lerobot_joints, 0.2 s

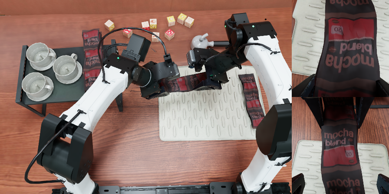R joints 6 112 99 -79 -40 -89, 353 -112 190, -7 64 -76, 100 7 -4, 78. L joints -25 106 83 -46 31 49, 343 -8 153, 6 -60 -80, -99 -16 4, 57. Camera 25 36 895, 35 2 -94, -3 -100 -3
{"right_j1.pos": 5.9, "right_j2.pos": 111.6, "right_j3.pos": 98.9, "right_j4.pos": -79.2, "right_j5.pos": -40.5, "right_j6.pos": -89.2, "right_grip.pos": 78, "left_j1.pos": -25.2, "left_j2.pos": 105.9, "left_j3.pos": 82.7, "left_j4.pos": -45.6, "left_j5.pos": 30.6, "left_j6.pos": 48.8, "left_grip.pos": 57}

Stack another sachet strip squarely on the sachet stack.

{"right_j1.pos": 2.2, "right_j2.pos": 107.6, "right_j3.pos": 99.8, "right_j4.pos": -81.6, "right_j5.pos": -39.9, "right_j6.pos": -87.7, "right_grip.pos": 77, "left_j1.pos": -24.1, "left_j2.pos": 99.0, "left_j3.pos": 80.0, "left_j4.pos": -43.0, "left_j5.pos": 27.0, "left_j6.pos": 39.7, "left_grip.pos": 16}
